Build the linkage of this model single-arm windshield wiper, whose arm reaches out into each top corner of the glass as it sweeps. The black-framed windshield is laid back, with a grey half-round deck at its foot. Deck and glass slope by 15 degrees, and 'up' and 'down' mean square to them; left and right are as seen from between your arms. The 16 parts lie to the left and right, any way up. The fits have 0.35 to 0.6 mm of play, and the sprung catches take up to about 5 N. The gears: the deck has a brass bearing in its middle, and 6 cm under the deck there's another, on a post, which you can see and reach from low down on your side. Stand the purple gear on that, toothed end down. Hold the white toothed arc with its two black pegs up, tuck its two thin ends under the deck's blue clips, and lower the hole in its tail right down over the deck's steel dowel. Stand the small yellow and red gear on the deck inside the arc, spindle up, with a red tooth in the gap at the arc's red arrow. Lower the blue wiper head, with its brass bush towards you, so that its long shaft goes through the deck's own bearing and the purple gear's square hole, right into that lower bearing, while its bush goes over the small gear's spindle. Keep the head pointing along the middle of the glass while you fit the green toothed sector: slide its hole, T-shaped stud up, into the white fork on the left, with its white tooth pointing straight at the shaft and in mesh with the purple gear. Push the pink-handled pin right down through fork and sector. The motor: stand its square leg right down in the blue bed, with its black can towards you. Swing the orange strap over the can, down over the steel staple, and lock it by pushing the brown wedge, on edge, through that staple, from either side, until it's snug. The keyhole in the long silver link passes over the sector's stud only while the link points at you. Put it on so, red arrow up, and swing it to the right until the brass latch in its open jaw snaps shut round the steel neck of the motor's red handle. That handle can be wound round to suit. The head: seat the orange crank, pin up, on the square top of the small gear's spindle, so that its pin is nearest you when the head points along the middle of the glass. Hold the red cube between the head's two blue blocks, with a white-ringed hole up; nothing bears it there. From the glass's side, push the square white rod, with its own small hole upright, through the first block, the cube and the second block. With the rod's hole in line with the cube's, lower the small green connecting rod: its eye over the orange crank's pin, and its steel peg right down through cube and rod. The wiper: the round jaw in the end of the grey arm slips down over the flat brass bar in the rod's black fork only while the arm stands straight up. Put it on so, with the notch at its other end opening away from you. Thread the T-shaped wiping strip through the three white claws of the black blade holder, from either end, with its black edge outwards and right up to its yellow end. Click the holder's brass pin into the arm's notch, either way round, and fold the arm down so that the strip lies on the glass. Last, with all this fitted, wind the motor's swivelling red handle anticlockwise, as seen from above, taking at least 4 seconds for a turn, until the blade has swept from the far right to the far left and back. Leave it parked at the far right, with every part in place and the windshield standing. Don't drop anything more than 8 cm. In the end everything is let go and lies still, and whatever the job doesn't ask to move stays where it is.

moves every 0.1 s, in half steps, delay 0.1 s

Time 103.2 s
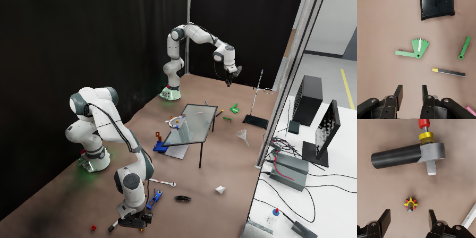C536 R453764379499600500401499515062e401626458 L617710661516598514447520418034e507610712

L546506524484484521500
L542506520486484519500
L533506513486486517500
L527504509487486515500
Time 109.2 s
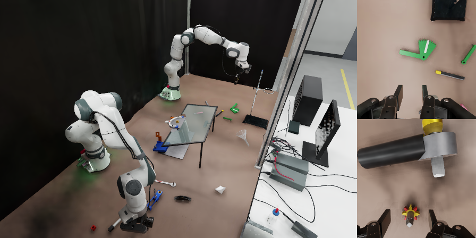C536 R454775379500600500401500515062e406631454 L633711672496600503455501411034e523616706

R498498504
R498500504
R498500504
R498502502500500500460
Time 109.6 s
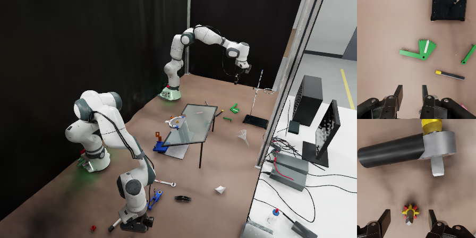C536 R453774379500600500401500515062e406631455 L633711672496600503455501411034e523616706

R500500500500500500460
R500500500500500500460
R502500498500500500460
R500500498500500500469
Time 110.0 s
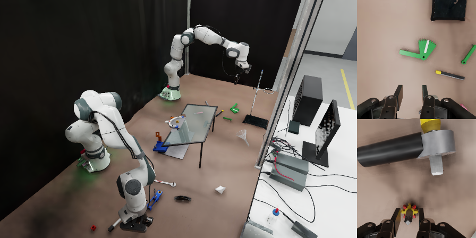C536 R453774380499600500401499515027e406631455 L633711672496600503455501411034e523616706

R502500498500500500479
R500500498500500500488
R500500500500500500488
R500500498500500500488
R500500498
R500500498
R500500498
R502500500
R502500500
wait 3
R502468502
R504438504
